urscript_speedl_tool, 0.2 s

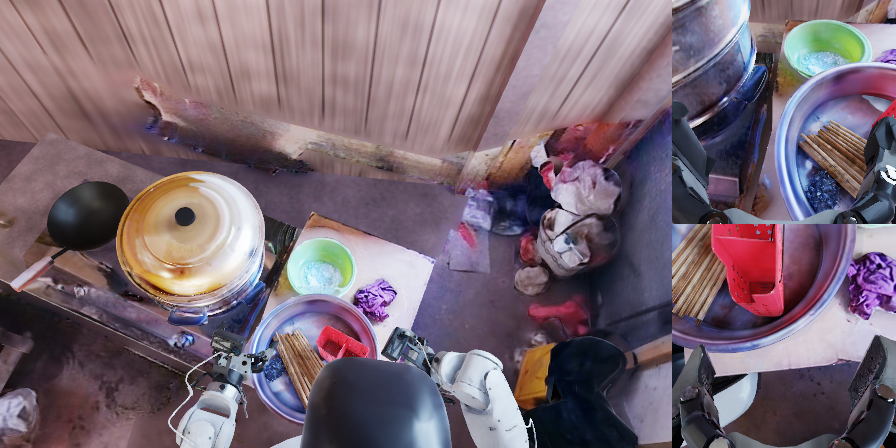R 159 1179 266, -65 67 36, 50 2 87, 112. L -178 1132 306, 26 28 93, 96 3 -28, 120. Camera 1341, 2 88 47, 100 -2 0

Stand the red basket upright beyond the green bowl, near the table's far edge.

speedl(in_tool([0.005, -0.028, 0.016, 0.12, -0.04, -0.08]), a=5) # right
rq_move(18) # right
speedl(in_tool([0.000, 0.000, 0.000, 0.00, 0.00, 0.00]), a=5) # left
rq_move(0) # left
